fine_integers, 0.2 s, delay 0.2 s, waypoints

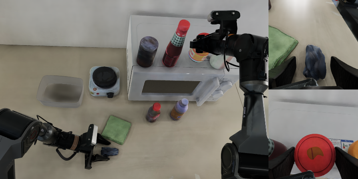R 453 -318 381, 70 5 -72, 7 -100 0, 68. L 186 13 22, -14 -85 -51, -98 6 17, 58. Camera 0 -4 881, 48 -11 -87, -5 -99 10
45334,-31757,38115,-28816,-1073,-11735,6786,18634,1295,2194,15755,-15193,7071,5796

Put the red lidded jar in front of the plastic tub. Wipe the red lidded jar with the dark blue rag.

40120,-29589,39309,-28341,-2615,-11892,2780,18227,866,2116,15638,-15242,6951,5406
